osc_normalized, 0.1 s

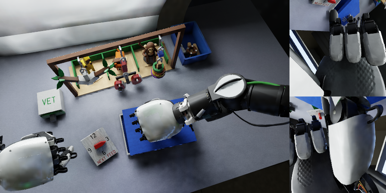R 360 -41 61, 0 0 -100, 1 -100 0, 17, tips 23 94 79, 27 55 84, 23 74 8, 41 72 -2, 58 70 -13. L 328 250 120, -6 -1 -100, 6 -100 1, 92, tips 30 -133 70, 33 -17 82, 15 -76 6, 30 -74 -6, 46 -72 -18. Camera 225 27 636, 36 -7 -93, -20 -98 0

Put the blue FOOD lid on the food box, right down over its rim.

[0.003, 0.011, -0.011, 0.000, -0.002, 0.006, 1.00, 0.000, 0.000, 0.000, 0.000, 0.000, 0.000, 0.000, 0.000, 0.000, 0.000, 0.000, 0.000, 0.000, 0.000, 0.000, 0.000, 0.000, 0.000, 0.000, 0.000, 0.000, -0.96, 0.000, 0.000, 0.000, 0.000, 0.000, 0.000, 0.000, 0.000, 0.000, 0.000, 0.000, 0.000, 0.000, 0.000, 0.000]
